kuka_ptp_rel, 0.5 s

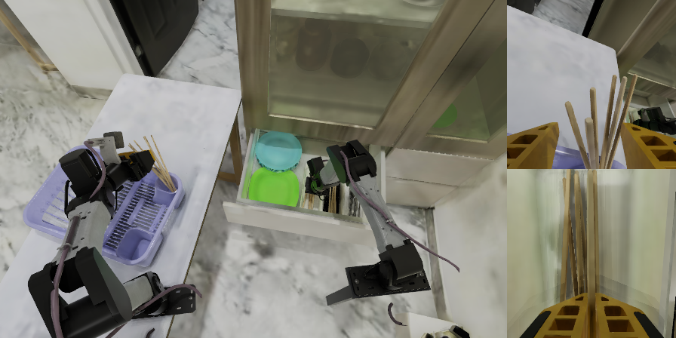R joints 10 178 93 11 6 27, 431 -246 -342, 30 -5 -95, -29 -96 -4, 3. L joints 20 75 39 1 44 -2, 365 328 166, 81 -43 -41, -26 -88 41, 51. Camera -87 43 860, 47 -2 -88, -9 -100 -2

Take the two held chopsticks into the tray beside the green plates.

R: PTP_REL {A1 -0.06, A2 -0.13, A3 -0.33, A4 0.34, A5 -0.09, A6 -0.05}
R: GRIP(0.0)
L: PTP_REL {A1 -0.09, A2 -0.12, A3 0.05, A4 -0.13, A5 -0.07, A6 -0.08}
L: GRIP(49.9)
